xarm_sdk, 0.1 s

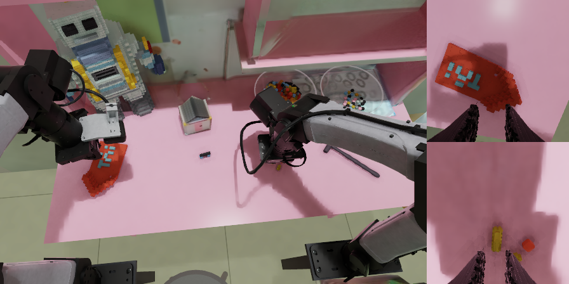R 260 -160 35, 9 -2 -100, -3 -100 1, 18. L 261 261 159, 2 -13 -99, -98 -19 1, 24. Camera 2 24 704, 43 -4 -90, -9 -100 0
right.set_servo_cartesian([260.0, -159.8, 35.0, 179.1, -5.0, -1.6])
right.set_gripper_position(166)
left.set_servo_cartesian([260.7, 260.9, 159.0, 179.7, -7.8, -78.9])
left.set_gripper_position(214)

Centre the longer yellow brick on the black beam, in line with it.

right.set_servo_cartesian([261.1, -161.8, 35.8, 179.5, -7.0, -3.4])
right.set_gripper_position(164)
left.set_gripper_position(221)
